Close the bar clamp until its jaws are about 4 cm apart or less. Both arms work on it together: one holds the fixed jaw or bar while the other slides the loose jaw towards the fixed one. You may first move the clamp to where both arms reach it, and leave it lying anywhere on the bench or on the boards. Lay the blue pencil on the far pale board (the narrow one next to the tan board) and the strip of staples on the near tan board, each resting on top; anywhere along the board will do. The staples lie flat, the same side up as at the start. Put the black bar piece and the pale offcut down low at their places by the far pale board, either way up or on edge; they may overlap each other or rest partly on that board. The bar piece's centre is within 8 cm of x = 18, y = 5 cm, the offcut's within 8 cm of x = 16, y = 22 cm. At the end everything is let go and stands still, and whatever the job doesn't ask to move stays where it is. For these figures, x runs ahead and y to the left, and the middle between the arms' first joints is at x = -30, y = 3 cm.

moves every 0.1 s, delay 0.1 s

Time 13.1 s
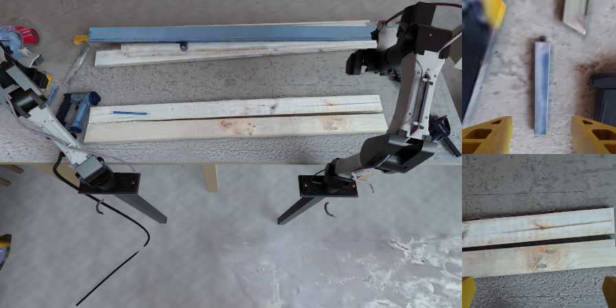C567 R608653392501588548600500498094 L317711414504599515599498487042

hold
hold
hold
L499505500
L499510499
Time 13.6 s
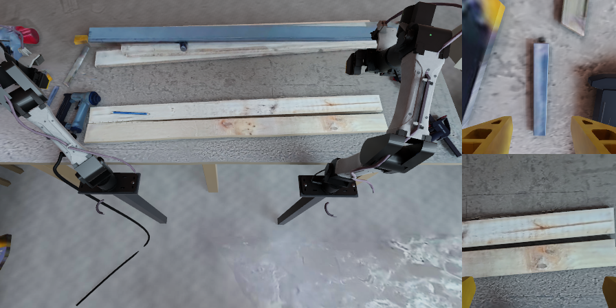C567 R608653392501588548600500498094 L317711414504599516599498487042

L499524497
L499533495
L500532494
L501527495
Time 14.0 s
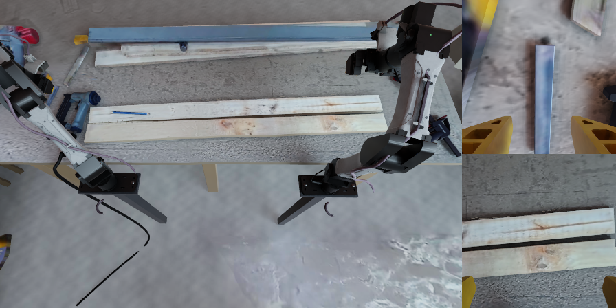C567 R608653392501588548600500498094 L316722414504599515599498488042

L501518498
L501513498
L500510499
L500509499
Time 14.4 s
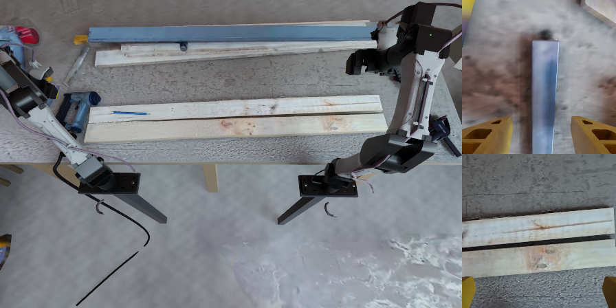C567 R608653392501588548600500498094 L317727413504599516599498488042

L500507499
L501506498
L501505499
L500504499
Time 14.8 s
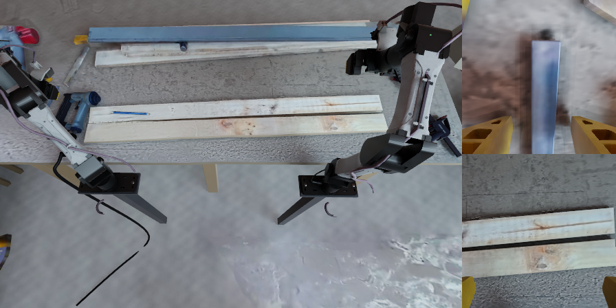C567 R608653392501588548600500498094 L317728413503599516599498488042

L500503499
L500503499
L500503499
L500503499
L500503499
L500503499
L500502499500500499460
L500502499500500499460
L502502499499500499482
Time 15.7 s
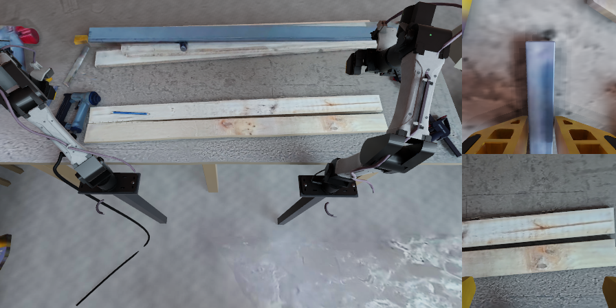C567 R608653392501588548600500498094 L316728413503599516599499488016

L502502499499500499485
L502502499499500499485
L502502499499500499485
L502502499
L501502500
L501502500
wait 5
L497471504505500504490
L493440508509500509490
L493422509509500509490
L490405512510500510490
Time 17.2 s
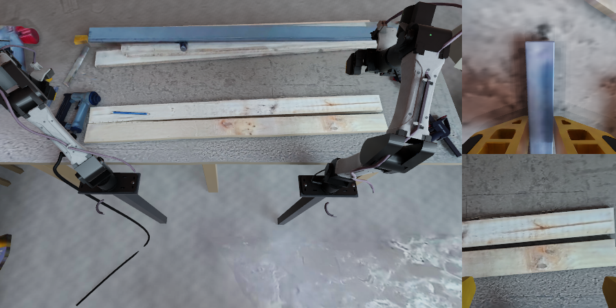C567 R608653392501588548600500498094 L318726411507599512599494488016

L496390511512505512490
L510387503512510511490
L535416489510520510490
L552444481510528509490
